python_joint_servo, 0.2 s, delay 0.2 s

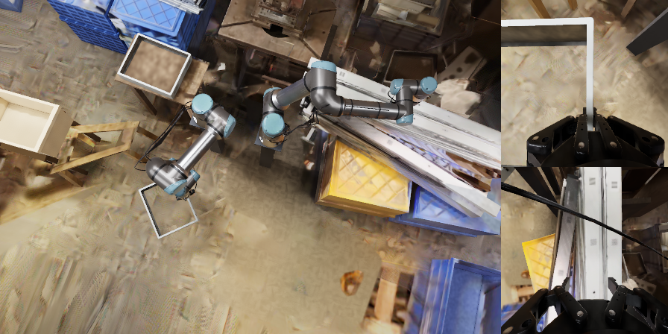R joints 14 -61 70 -99 -90 22, 301 -837 1025, 0 -1 -100, 99 -12 0, 82. L joints 248 -2 104 -192 -90 -64, -459 243 343, 0 0 -100, 66 -75 0, 14. Camera -596 -256 3012, 17 5 -98, 29 -96 0
right.servo_j([0.250, -1.065, 1.222, -1.729, -1.575, 0.377])
right.gripper.move(0.082)
left.servo_j([4.320, -0.033, 1.814, -3.349, -1.574, -1.109])
left.gripper.move(0.014)

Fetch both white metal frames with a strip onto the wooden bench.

left.servo_j([4.232, -0.288, 2.046, -3.327, -1.574, -1.156])
left.gripper.move(0.000)
